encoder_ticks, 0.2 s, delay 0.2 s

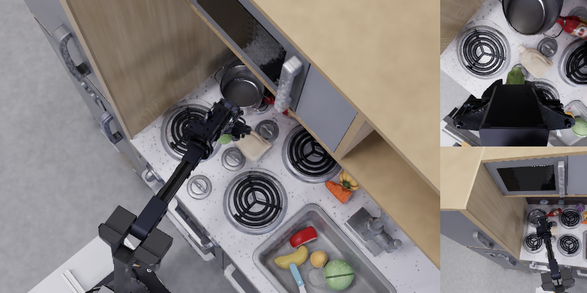R joints 19 16 -3 3 72 -29, 353 127 136, 7 5 -100, 72 -69 2, 31. Camera 109 -161 1372, 17 21 -96, 76 -64 -1
2262,2233,2012,2078,2870,1723,31

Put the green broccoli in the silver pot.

2294,2383,1762,2068,2934,1774,0
